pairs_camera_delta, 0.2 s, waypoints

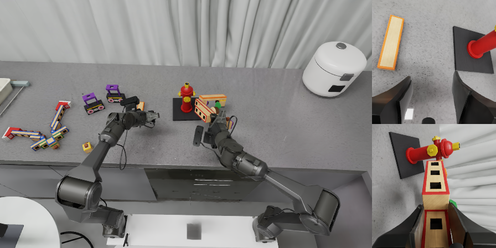R 103 -16 825, -14 -49 86, 12 -87 -48, 31. L -164 -28 934, 25 -9 96, 95 -17 -26, 55. Camera 870, 0 -55 -83

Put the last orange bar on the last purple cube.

R: position x=+1 y=+0 z=+0 rotation rx=-0.2 ry=-0.1 rz=+0.2 grip=-31 | L: position x=-55 y=+4 z=+33 rotation rx=-0.5 ry=-11.6 rz=+10.1 grip=+1
